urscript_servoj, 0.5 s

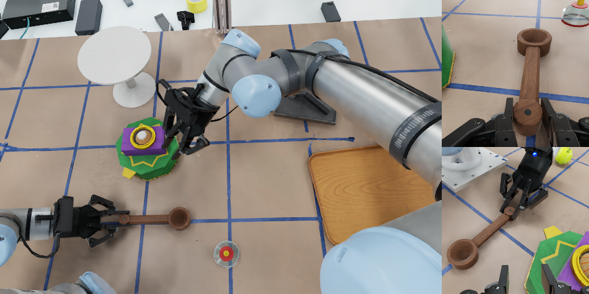R joints 110 -60 86 -98 -45 239, 464 135 153, -45 59 -67, 75 66 8, 35. L joints -41 -97 -148 -73 50 149, 319 280 28, 12 -84 -52, -99 -14 0, 31. Camera 180 -19 796, 41 4 -91, -2 -100 -5
servoj([1.9171, -1.0405, 1.4948, -1.7188, -0.7850, 4.1775]) # right
rq_move(152) # right
servoj([-0.7092, -1.6893, -2.5788, -1.2673, 0.8709, 2.6055]) # left
rq_move(166) # left

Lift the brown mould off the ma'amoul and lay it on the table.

servoj([2.0912, -1.4083, 1.9467, -2.0360, -1.2972, 4.1601]) # right
rq_move(151) # right
servoj([-0.7094, -1.6955, -2.5792, -1.2606, 0.8709, 2.6057]) # left
rq_move(121) # left
